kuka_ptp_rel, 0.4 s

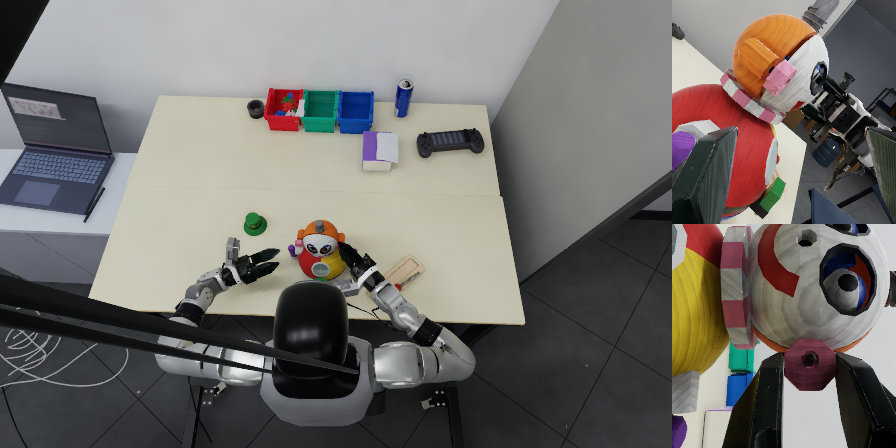R joints -14 -50 35 -38 -48 12 4, 287 -36 179, 75 67 1, 0 -1 100, 24. L joints -16 65 -24 4 -92 15 -64, 264 127 167, 33 -92 19, -77 -14 62, 65. Camera -110 -47 1058, 47 3 -88, 2 -100 -2

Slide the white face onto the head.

R: PTP_REL {A1 0.04, A2 0.48, A3 0.26, A4 -0.16, A5 -0.81, A6 0.51, A7 0.34}
R: GRIP(0.0)
L: GRIP(64.0)
